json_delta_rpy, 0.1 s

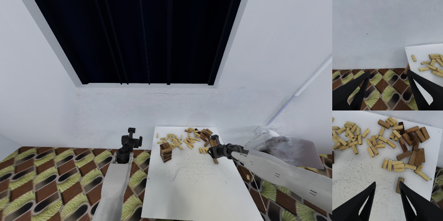R 515 -269 122, 51 18 -84, 29 -96 -3, 55. L 581 303 187, 89 8 -46, 1 -99 -15, 89. Base. Camera 154 61 769, 79 1 -61, 1 -100 0

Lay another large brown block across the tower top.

{"right": {"position": {"x": -9.2, "y": -25.0, "z": -18.5}, "rotation": {"roll": -1.2, "pitch": 1.3, "yaw": -5.4}, "grip": 0.62}}
